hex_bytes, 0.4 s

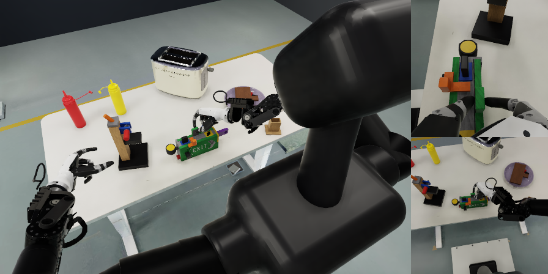R -40 709 650, -70 67 -27, -39 -4 92, 10, tips -21 122 182, -23 158 202, -34 117 152, -55 123 145, -76 129 139. L -305 605 452, 71 14 69, -70 23 68, 90, tips 18 105 167, 18 224 177, 30 145 130, 52 150 125, 74 154 119. Camera 811, 0 75 66, 100 0 0

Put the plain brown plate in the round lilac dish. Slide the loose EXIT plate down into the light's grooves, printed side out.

7FD8087FB8058167F4AD07FF7D481380884A80A80080080080080080080080080062374B9A58929F08DE43680B85581B8157A0827800800800800800800800800800
